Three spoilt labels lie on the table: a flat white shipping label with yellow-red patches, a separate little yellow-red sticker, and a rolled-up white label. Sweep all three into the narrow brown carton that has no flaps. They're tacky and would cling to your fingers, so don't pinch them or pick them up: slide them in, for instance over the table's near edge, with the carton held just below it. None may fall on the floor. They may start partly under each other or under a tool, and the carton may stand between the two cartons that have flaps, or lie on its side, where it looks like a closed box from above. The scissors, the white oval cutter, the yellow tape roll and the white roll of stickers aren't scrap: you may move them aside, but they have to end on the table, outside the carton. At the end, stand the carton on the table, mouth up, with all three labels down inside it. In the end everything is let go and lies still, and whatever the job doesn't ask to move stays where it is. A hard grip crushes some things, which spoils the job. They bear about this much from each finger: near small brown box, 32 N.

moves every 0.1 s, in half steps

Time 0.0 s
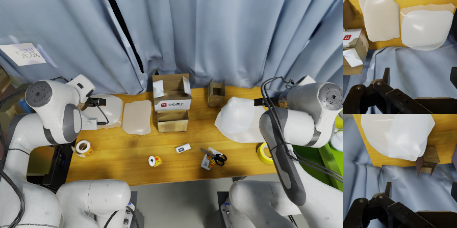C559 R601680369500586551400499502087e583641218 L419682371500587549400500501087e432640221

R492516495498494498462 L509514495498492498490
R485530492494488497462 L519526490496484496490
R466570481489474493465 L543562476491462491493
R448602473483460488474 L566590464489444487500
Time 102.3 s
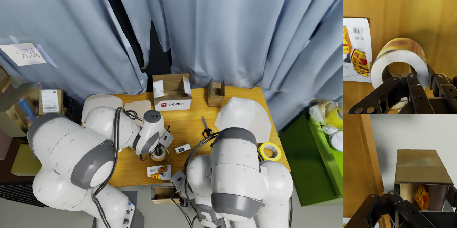C559 R513790300485598508499508400066e540627285 L483769355500600500484500599019e443615295

R488508503500498504500 L501530492
R483512504 L501540492
R486514503502498504500 L503540494
R486516499 L504536498
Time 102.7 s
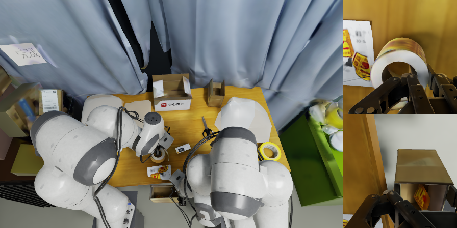C559 R511790301484598509499509400066e540627286 L482772354499600500484500599019e444615297

R490516495 L506528503500500498514
R492514495 L506522505500500498507
R495512493 L507516507502500496507
R495512493 L507514507
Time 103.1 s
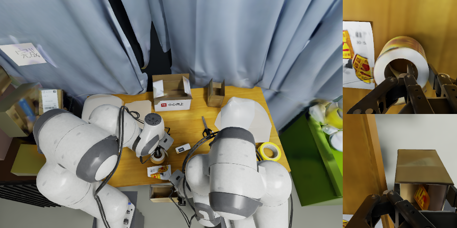C559 R511790301484598509499509400066e539627286 L482773353499600499484501599026e444616299

R495512493 L507514507
R495512493 L506516505
R495510493 L504516502
R497508494 L502514500
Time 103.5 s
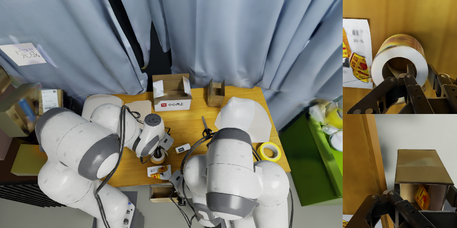C559 R510791301483598509499509400066e537628286 L483774354500600500484500599026e445616300

R497506494 L500508500
R499502494
R499498494
R500496496 L500496504
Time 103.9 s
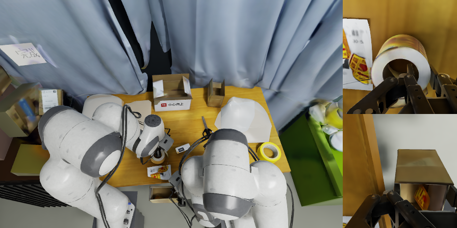C559 R510792301483598509500509400066e536630286 L483775353500600500484500599026e446616301

R500496496 L500496504
R500496498 L500496504
R500496498
R500496498
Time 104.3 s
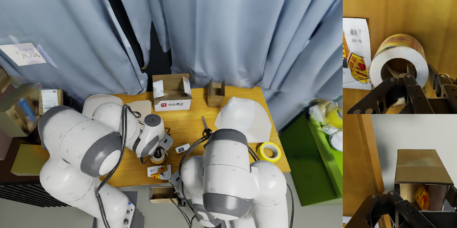C559 R510792301483598509500509400066e536630286 L483775354500600500483500599026e446616302

R500496498
R500496498
R500496500
R500496500
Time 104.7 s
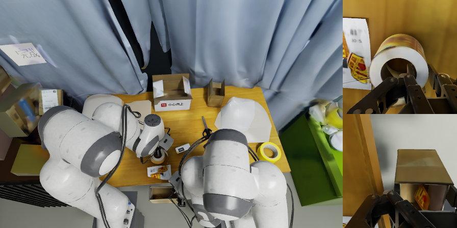C559 R510792301483598509500509400066e536630286 L483775354500600500483500599026e446616302

hold
hold
hold
R504498500
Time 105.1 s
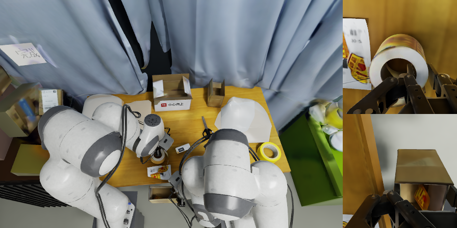C559 R509792301482598509500509400066e536629286 L483775354500600500484500599026e446616301

R506500501
R506500501
R510500501498498500500 L501498492500498502500
R512500501 L501498488
R514498503 L505496472500490502500
R513498507 L508496457500484502500
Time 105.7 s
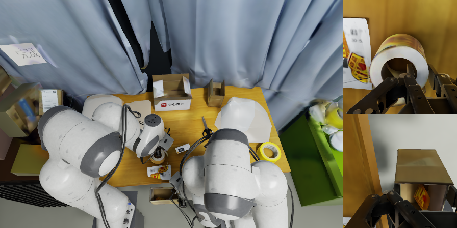C559 R511792300483598508501508400066e536629286 L483775354500600500483500598026e446616301

R509496509 L510496437500478500500
R503496508 L514496423500476500500
R501496510 L515498411500482502500
R499498510 L517500407500488502500
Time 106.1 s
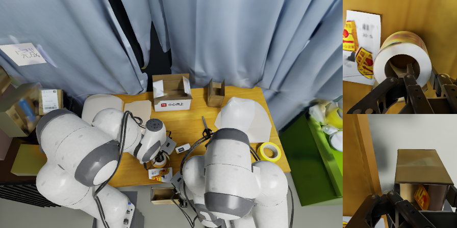C559 R512792300483598508501508400066e537629286 L486774346501600500475500597026e446615297

R499498510 L515502407500492502500
R499498508 L515502409
R501500506 L514500419
L513500431
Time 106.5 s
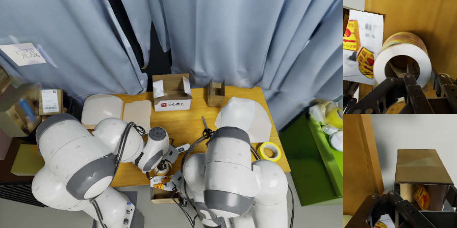C559 R512791301482598508500508400066e537629287 L488774336500600499474501597026e446615291

L507500448
L502502464
L500502478
L500502484
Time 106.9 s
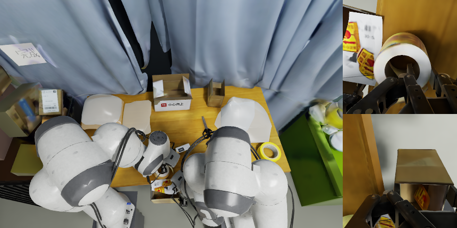C559 R512791301482598508500508400066e537629287 L489774332500600499474501597026e445614289

L500502484
L500502484
L499502486
L499504488
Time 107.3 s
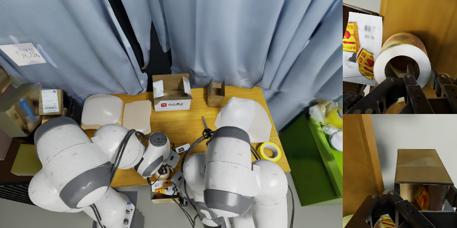C559 R512791301482598508500508400066e537629287 L489774331500600499472500596026e445614288

L501504494
L500504496
hold
hold
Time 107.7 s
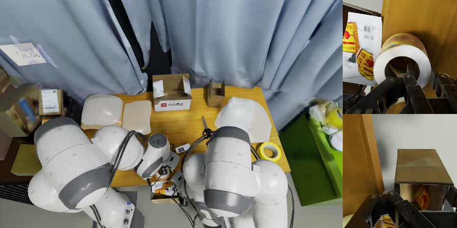C559 R512791301482598508500508400066e537629287 L489774330500600500472500596026e445614288

hold
L498502500500502500474
L496502500500502500474
L494502499500502500478
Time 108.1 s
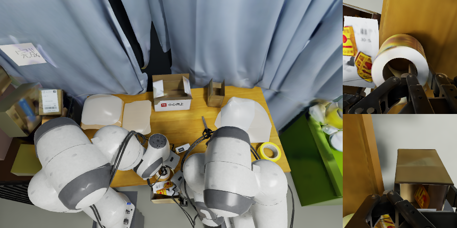C559 R512791301482598508501508400066e537629287 L489774330500600500472500596020e445614288

L492502501500502500480
L492498501500502500480
L492492501498500500480
L492480503
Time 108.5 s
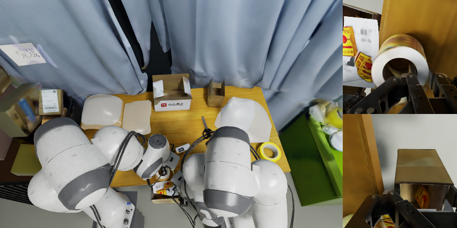C559 R512791301482598508501508400066e537629287 L489774330500600500471500596020e444614287

L493468505
L484458521
L476450540500500500490
L450454576502494498490
